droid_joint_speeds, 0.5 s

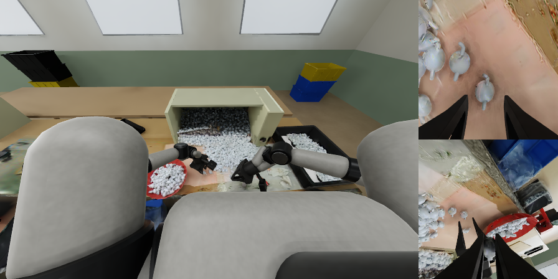R joints -23 66 -57 -134 -131 -47 11, 309 -54 160, 0 57 -82, -82 47 33, 11. L joints -25 42 -55 -96 -31 4 -66, 416 97 35, -14 -23 -96, -85 52 0, 34. Torso joints 670. Base. Camera 60 59 678, 69 0 -72, 0 -100 0

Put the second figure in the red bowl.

[0.00, 0.00, 0.00, 0.00, 0.00, 0.00, 0.00, 1.00, 0.04, -0.06, 0.00, 0.09, -0.05, -0.02, 0.01, 0.62, 0.000, 0.000, 0.000, 0.000]
